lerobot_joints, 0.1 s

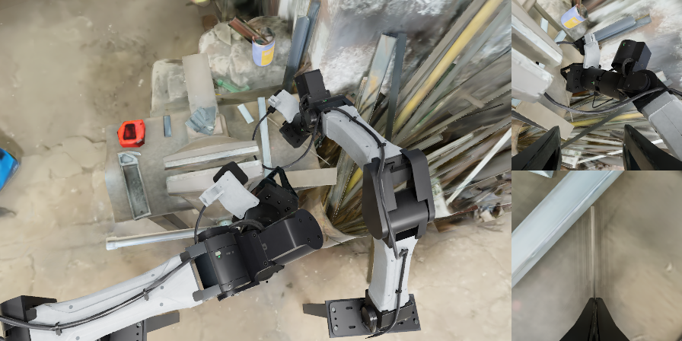R joints 14 125 92 -36 -11 -30, 470 -158 20, 28 27 -92, 71 -70 1, 1. L joints -72 100 95 -42 -46 -100, 251 -76 272, 83 -23 -51, 31 -57 76, 45. Camera 53 -16 885, 34 -5 -94, -7 -100 3
{"right_j1.pos": 13.9, "right_j2.pos": 125.4, "right_j3.pos": 92.0, "right_j4.pos": -36.4, "right_j5.pos": -11.5, "right_j6.pos": -29.5, "right_grip.pos": 1, "left_j1.pos": -72.2, "left_j2.pos": 100.0, "left_j3.pos": 94.6, "left_j4.pos": -41.9, "left_j5.pos": -45.9, "left_j6.pos": -100.3, "left_grip.pos": 46}

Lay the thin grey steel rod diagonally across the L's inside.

{"right_j1.pos": 14.0, "right_j2.pos": 125.4, "right_j3.pos": 91.7, "right_j4.pos": -36.4, "right_j5.pos": -11.5, "right_j6.pos": -29.4, "right_grip.pos": 0, "left_j1.pos": -72.2, "left_j2.pos": 100.0, "left_j3.pos": 94.6, "left_j4.pos": -41.9, "left_j5.pos": -45.9, "left_j6.pos": -100.3, "left_grip.pos": 47}
